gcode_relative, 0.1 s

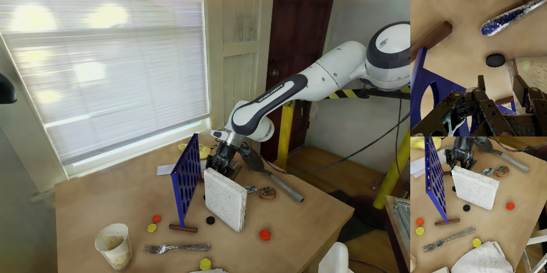R 715 -31 64, 26 53 -81, -90 44 0, 40. Camera 429 522 601, 42 -78 -47, -89 -45 -7

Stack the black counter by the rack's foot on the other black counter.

G91 G1 X2.2 Y3.8 Z-6.1 A0.0 B0.0 C0.0 S40.3
